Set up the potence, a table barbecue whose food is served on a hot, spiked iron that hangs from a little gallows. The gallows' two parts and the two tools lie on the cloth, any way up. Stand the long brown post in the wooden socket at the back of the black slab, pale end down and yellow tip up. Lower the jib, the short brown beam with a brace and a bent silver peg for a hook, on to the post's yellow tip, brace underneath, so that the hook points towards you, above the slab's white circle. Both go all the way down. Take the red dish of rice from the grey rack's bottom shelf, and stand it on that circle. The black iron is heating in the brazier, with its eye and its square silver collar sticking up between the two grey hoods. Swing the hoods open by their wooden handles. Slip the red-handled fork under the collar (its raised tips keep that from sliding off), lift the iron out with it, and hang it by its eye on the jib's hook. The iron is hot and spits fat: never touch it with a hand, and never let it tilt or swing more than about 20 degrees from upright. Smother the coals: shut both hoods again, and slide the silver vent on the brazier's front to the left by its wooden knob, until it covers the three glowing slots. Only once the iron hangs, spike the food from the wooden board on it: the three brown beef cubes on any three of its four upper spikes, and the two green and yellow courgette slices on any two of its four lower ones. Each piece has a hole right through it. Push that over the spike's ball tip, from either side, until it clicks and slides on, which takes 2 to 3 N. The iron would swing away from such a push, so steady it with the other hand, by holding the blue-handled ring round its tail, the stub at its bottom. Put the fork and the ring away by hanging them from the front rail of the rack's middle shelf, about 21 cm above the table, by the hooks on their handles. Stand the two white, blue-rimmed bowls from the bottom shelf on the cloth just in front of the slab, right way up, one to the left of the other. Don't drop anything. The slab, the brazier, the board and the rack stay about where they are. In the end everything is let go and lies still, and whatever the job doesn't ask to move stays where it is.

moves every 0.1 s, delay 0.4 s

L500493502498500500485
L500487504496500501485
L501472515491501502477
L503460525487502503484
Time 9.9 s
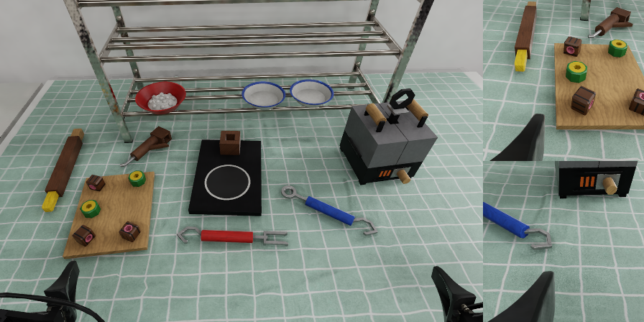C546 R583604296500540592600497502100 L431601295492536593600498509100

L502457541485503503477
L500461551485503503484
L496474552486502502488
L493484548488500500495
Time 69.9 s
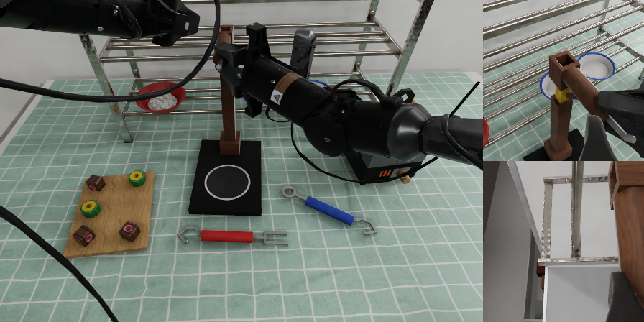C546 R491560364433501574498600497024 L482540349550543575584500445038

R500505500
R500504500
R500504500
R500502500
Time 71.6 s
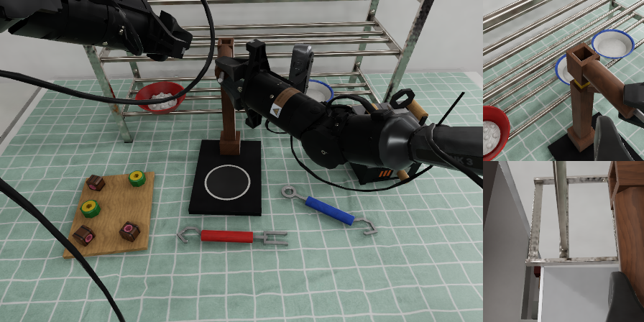C546 R491566364433502574499600497024 L478551356544552573579516440026

R497506498 L484528518500503517500
R497504498 L482531520500503518500
R497503498 L485525516501503515500
R498502498 L483528517501503517500
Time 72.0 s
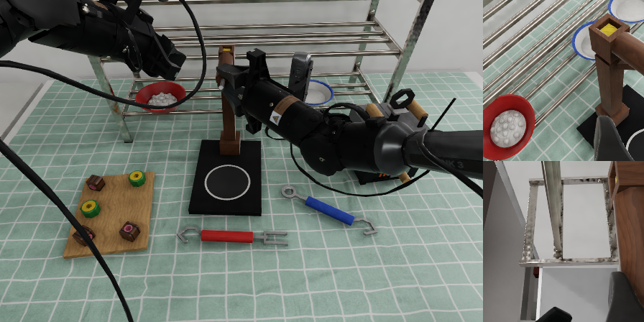C546 R491569365433501574499600497024 L473560361538560571571531436026

R498501498 L482529520501504519500
R497501498 L484523518501502515500
R497501497 L483525520501503516500
R497501497 L482527522502503518500
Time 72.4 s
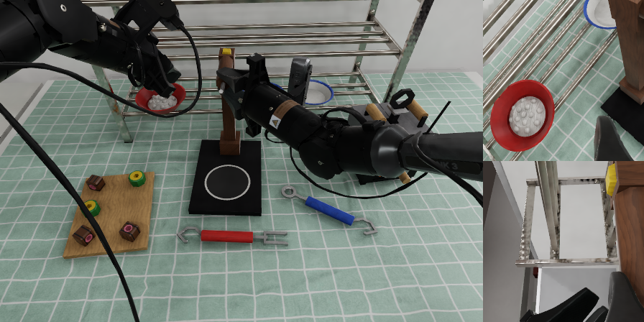C546 R491570365433501574499600497024 L469569366530566569562542433026

R498501498 L484521518502503515500
R499500499499500500516 L484525519502504517500
R499501499499500500516 L483527521502504518500
R499501499499500500514 L486521518502503515500
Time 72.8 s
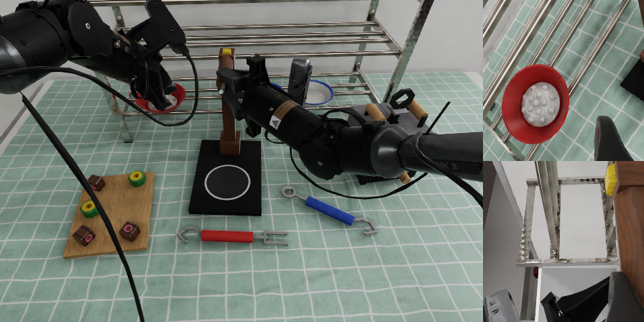C546 R491570365433501574499600498024 L465578372521571568550551431026

R504501497 L485523519502503516500
R507500495 L485523519502504516500
R508499494 L487520518502504515500
R510495491 L488519516501503514500
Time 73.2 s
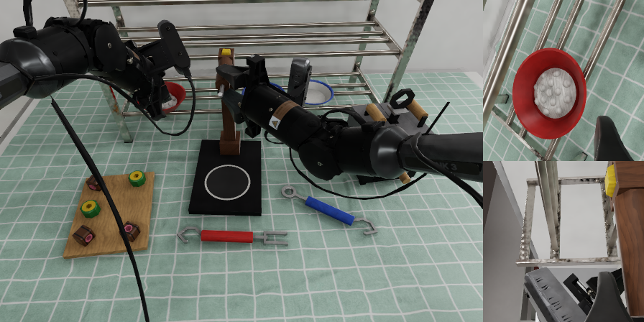C546 R491570364433501574498600497039 L459587377511573567536560429026

R511493488 L490516514502503512500
R511493488 L492512512502502510500
R510493490 L494510510502502507500
R509493492 L495508509501501506500
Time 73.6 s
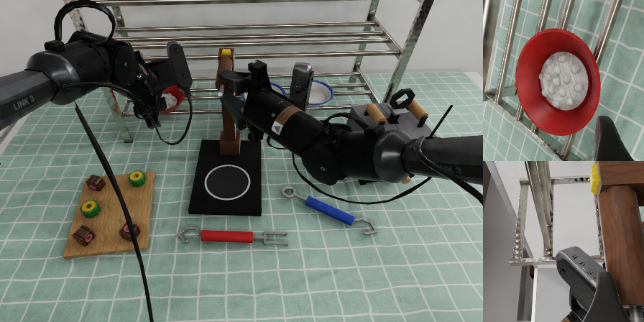C546 R492573362433503574500600495039 L455595382502574567523565427026

R508494494 L496506507501501504500
R508494495 L496505507501501504500
R508494495 L496505506501501504500
R508494494 L496505506502501505500
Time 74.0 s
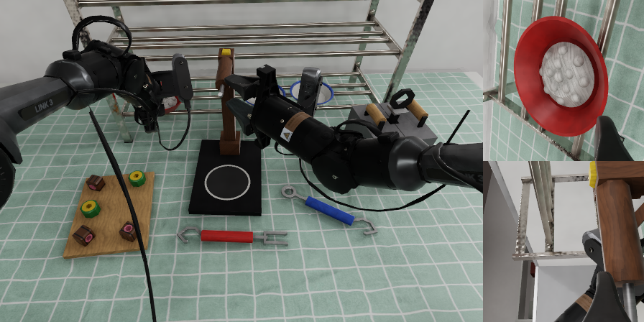C546 R495572359433503574499600495039 L452599385496574567515567427026

R508494495 L496505506502501504500
R506494497 L497503505501501503500
R504494499 L499502503
R503494500
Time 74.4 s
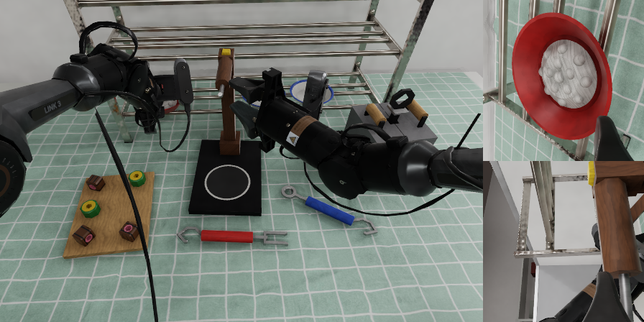C546 R497572357433503574499600495039 L451601387494574567511567427026

R503494500
R503494500
R502495500
R501497500
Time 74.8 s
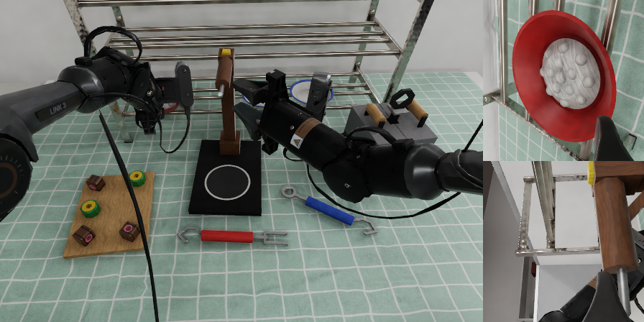C546 R497572356433503574499600495039 L451601388493573568509568427026

hold
hold
hold
hold
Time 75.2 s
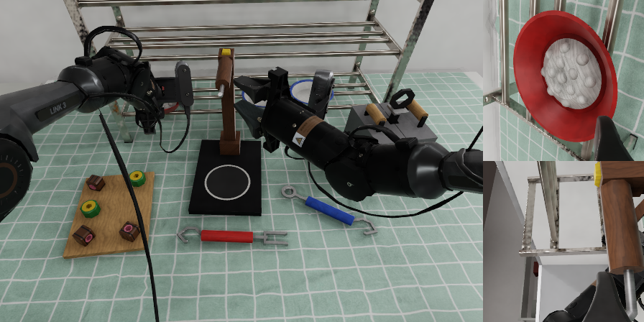C546 R498571356433502574498600496039 L451601388493573568509568427026

R505499501501502497500 L499503502
R510499502502503495500 L498505504
R521497503503506490500 L498510509502499499500
R531497504503508485500 L497513513
R539498504504509481500 L497515516503499499500
R543498503504510479500 L496516518
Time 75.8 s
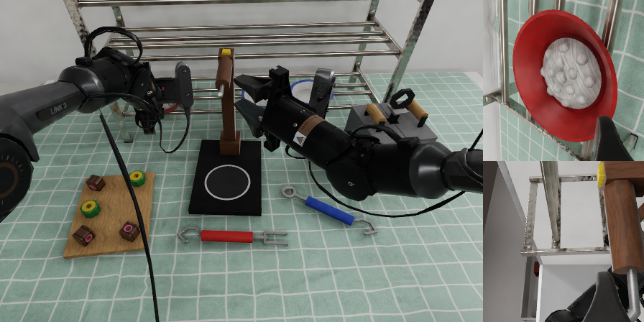C546 R499570356433501575500600498039 L451602388493573568508568427026

R545500500503510478500 L496513516
R545501497502509477500 L497511513
R531503498501506484500 L497505508
R530504496500506484500 L498502506
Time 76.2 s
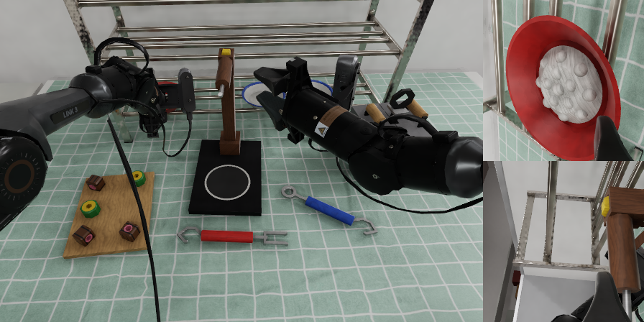C546 R511567357441507580517598503039 L451608393493572569508569428026

R534504494500506481500 L498500505
R527504495500505485500 L498499504
R530505492500505484500 L497499502
R533506489499505482500 L497499501
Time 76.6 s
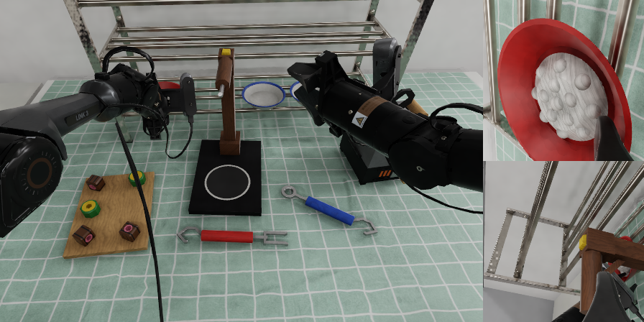C546 R523566356449515585536593505039 L450611395493572569508569428026

R528506491499504485500 L497498501
R529506489498503484500 L498499501
R532508486498503482500
R526508488498503484500
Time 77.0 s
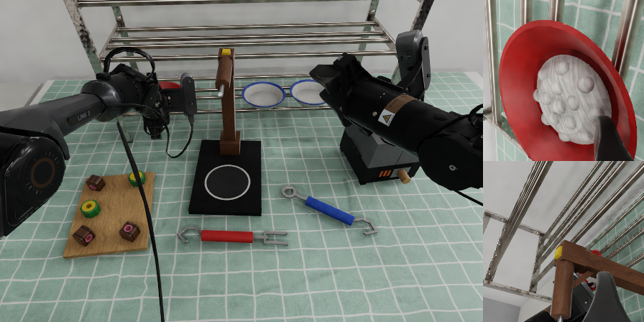C546 R534565353458522588553585504039 L450611396493572569508570429026

R528509485497502483500 L500499500500500499474
R531510482497502481500 L500500500500500499474
R527509485497502485500 L500500500500500500488
R527510483497502483500 L501498498
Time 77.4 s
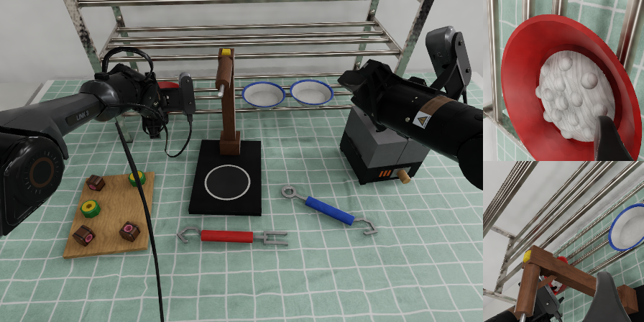C546 R544566349465529589566575502039 L450611396493572569509570429026

R530512479496501481500 L502497497
R525511482496501483500 L503497497
R526513479495500483500 L504494492
R527514476494500483500 L505491488
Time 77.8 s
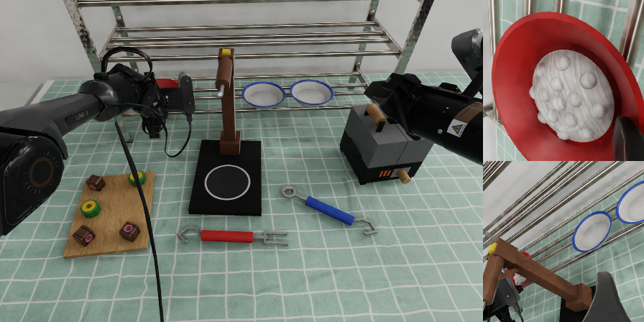C546 R553567344473535590577563499039 L450611397492572569509570429004

R523513478494500486500 L505491488
R522515475493499485500 L507490482
R523516472493499483500 L509491475
R520515475493499485500 L509492477
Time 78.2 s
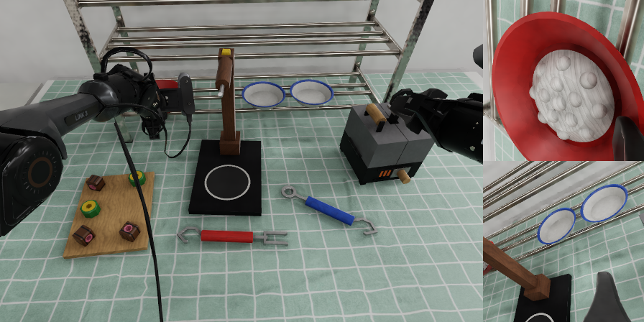C546 R563568337481542589588547497039 L449611395492572569510569428004

R519517473493498485500 L513492473
R521518470492498483500 L515493468501502500497
R517517473493498486500 L514493470
R514517474492497487500 L516495469
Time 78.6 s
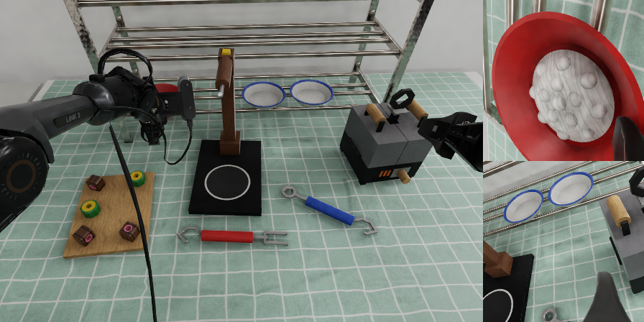C546 R571571328488549587595532495039 L451610388492573568510568428004

R514518474492497487500 L518496466
R513517474492496488500 L518498466501502500497
R509515479493497491500 L521500465501503500497
R504512484494497494500 L522501464501503500497
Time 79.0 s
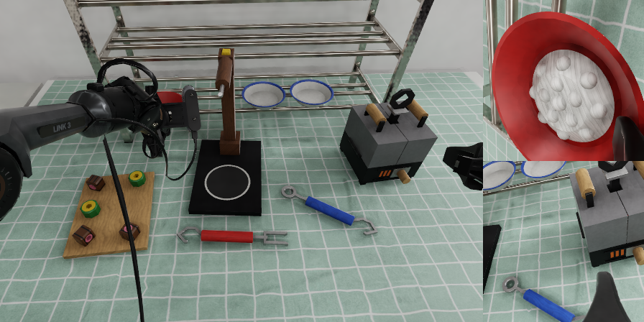C546 R577575320495554584599516496039 L455609378492573568510568427004

R502510488495498496500 L521502466501503500497
R502508492496499497500 L524504467500504500497
R501506495497499498500 L525506467499504500497
R500505498497499499500 L525506469499504500497
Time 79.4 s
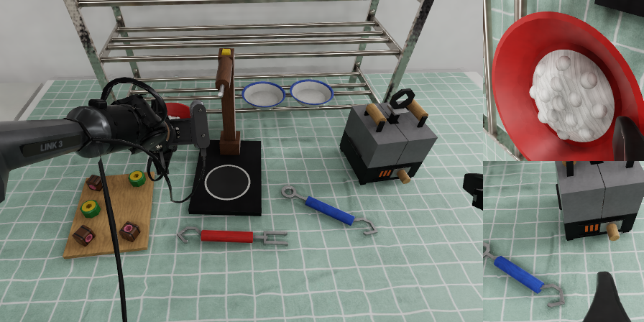C546 R581577312499558581600504499039 L460610366493573568508568427004

R500504498 L527508471499505501497
R499504499 L528509472498505502497
R498504499 L526509475498505502497
R498503499 L525509480498504502497
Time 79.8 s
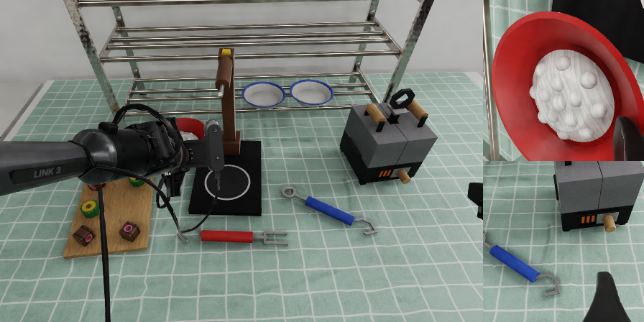C546 R582578311500559580600501499039 L469613355497574567506567426004

R498502500 L521509486499504502497
L518509490499503502497
L514508493499503502497
L511506495
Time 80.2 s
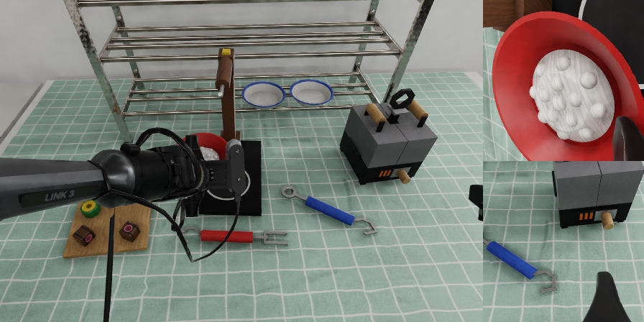C546 R582579310500561580600501499039 L479616348502576565502565424004

L509503497499502502497
L508502498
L507502498
L507504498
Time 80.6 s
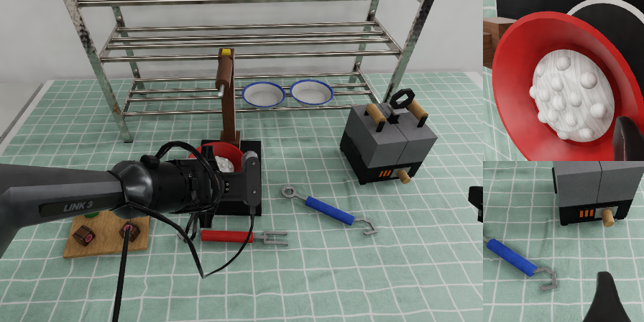C546 R582579310500561579600501499039 L485619345504577564499564423004

L508504498500500501497
L506503498
L504501499
hold
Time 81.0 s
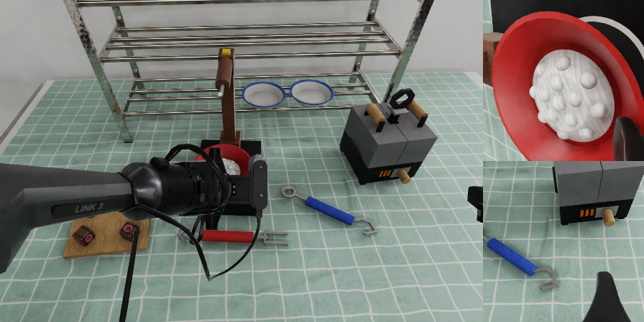C546 R582579310500561579600501500039 L487619344505577564497564423003

hold
hold
hold
hold
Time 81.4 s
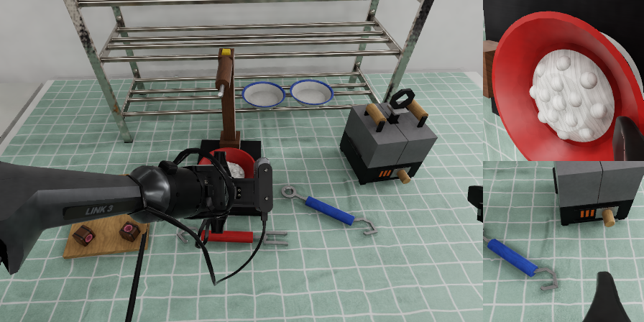C546 R582579310500561579600501500039 L489620344506577563498563423003

hold
hold
hold
hold
